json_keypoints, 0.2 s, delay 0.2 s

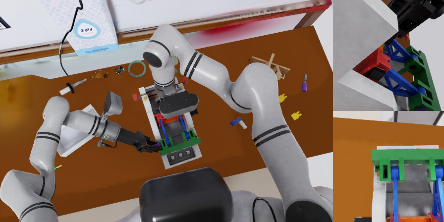R 330 -47 150, -18 -2 -98, -10 99 0, 20. L 229 25 118, -42 -76 -50, -70 -8 71, 24. Camera 118 7 975, 25 -6 -97, -22 -97 0
{"right": {"points": [351.8, -44.6, 267.8, 331.7, -67.0, 149.9, 327.5, -27.2, 149.9]}, "left": {"points": [278.7, 116.1, 177.3, 213.1, 23.1, 133.3, 244.4, 26.5, 101.9]}}

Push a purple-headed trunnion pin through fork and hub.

{"right": {"points": [355.3, -45.2, 264.6, 333.4, -74.9, 147.2, 327.7, -20.2, 147.3]}, "left": {"points": [278.7, 116.4, 177.1, 213.0, 23.4, 133.1, 244.3, 26.7, 101.8]}}
